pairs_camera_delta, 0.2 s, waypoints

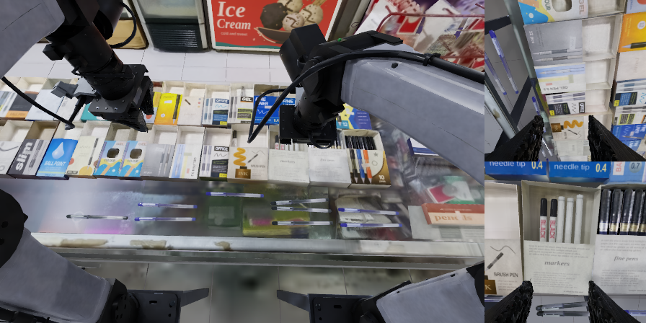R 120 -49 518, 1 26 96, 100 4 -2, 47. L -190 -82 466, 13 44 89, 16 -89 42, 39. Camera 558, 0 -45 -89

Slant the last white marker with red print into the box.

R: position x=-2 y=-3 z=-3 rotation rx=+0.4 ry=-0.5 rz=+0.2 grip=+1 | L: rotation rx=-0.1 ry=+0.0 rz=+0.0 grip=+1
